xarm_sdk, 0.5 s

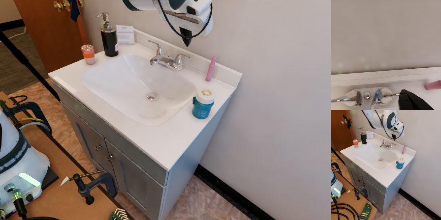R 643 -96 129, 43 -4 -90, -6 -100 2, 0. Camera 37 -415 432, 59 38 -71, 60 -80 7
arm.set_servo_cartesian([642.9, -96.4, 128.8, 178.9, -25.3, -3.0])
arm.set_gripper_position(0)

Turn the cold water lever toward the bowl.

arm.set_servo_cartesian([666.1, -106.2, 65.0, 180.2, -26.7, -1.0])
